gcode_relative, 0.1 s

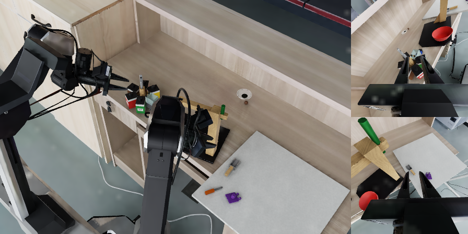R 423 -203 200, 71 -47 -53, -53 -85 3, 23. L 467 229 145, 63 -73 -28, -76 -50 -41, 27. Camera -151 -547 1073, 50 43 -75, 65 -76 0

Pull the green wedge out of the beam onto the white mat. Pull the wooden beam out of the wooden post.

T1 G91 G1 X2.8 Y2.6 Z5.2 A0.0 B-1.0 C-0.2 S23.9
T2 G91 G1 X-0.4 Y-4.5 Z2.2 A0.5 B-1.1 C-0.7 S27.7
